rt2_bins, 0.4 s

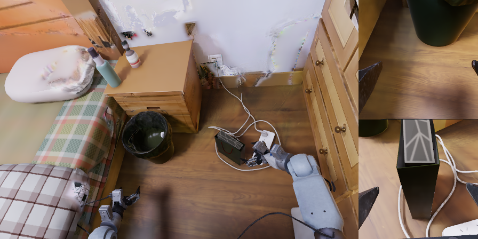R 492 -389 190, 63 53 -57, 65 -76 1, 101. L 425 219 233, 82 -11 -56, -15 -99 -2, 101. Camera 75 -248 1186, 58 14 -81, -13 -96 -26

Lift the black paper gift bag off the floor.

0 144 144 121 128 128 128 0 128 128 128 128 128 128 0
